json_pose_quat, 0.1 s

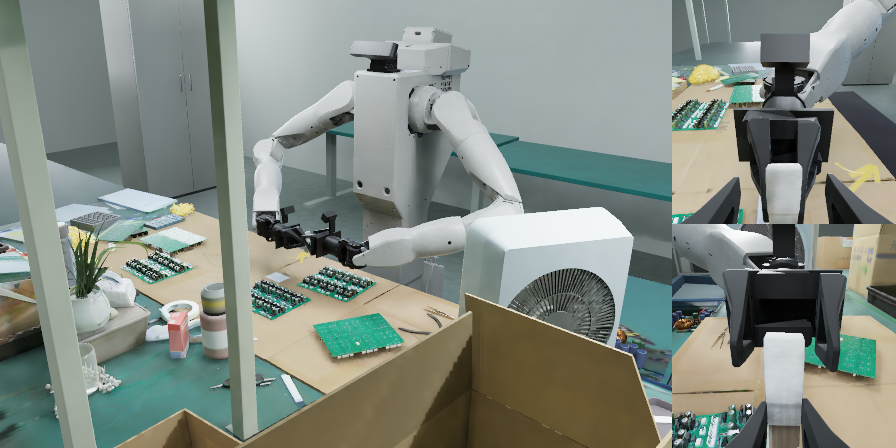R 425 -53 161, 8 100 -1, 100 -8 1, 19. L 428 -27 192, -8 -100 1, -100 8 -1, 48. Camera 1692 1201 876, -70 -62 -34, -66 75 0
{"right": {"position": [0.425, -0.053, 0.161], "rotation": [0.475, -0.520, -0.482, -0.521], "gripper": 0.019}, "left": {"position": [0.428, -0.027, 0.192], "rotation": [0.522, 0.474, -0.519, 0.484], "gripper": 0.048}}

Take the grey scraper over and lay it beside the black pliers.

{"right": {"position": [0.425, -0.052, 0.161], "gripper": 0.000}, "left": {"position": [0.428, -0.035, 0.192], "rotation": [0.519, 0.475, -0.523, 0.481]}}
